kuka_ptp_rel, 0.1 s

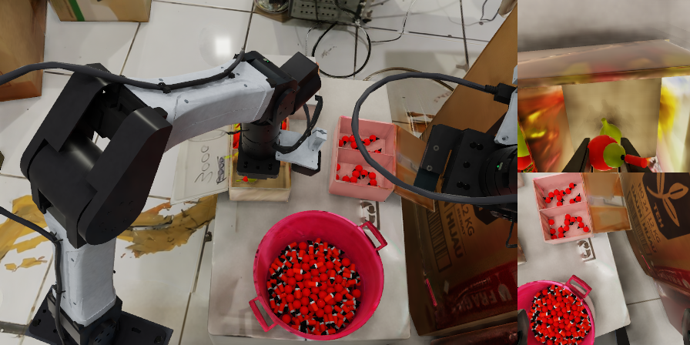R joints 15 78 98 -85 6 15, 271 -175 298, 42 0 -91, -2 -100 -1, 98. L joints -24 112 79 -56 -1 52, 333 84 45, 3 -1 -100, -97 -24 -3, 19. Camera 4 0 713, 43 11 -90, 32 -95 4

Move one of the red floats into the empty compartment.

L: PTP_REL {A1 0.00, A2 0.07, A3 -0.01, A4 -0.01, A5 0.01, A6 0.01}
L: GRIP(12.1)
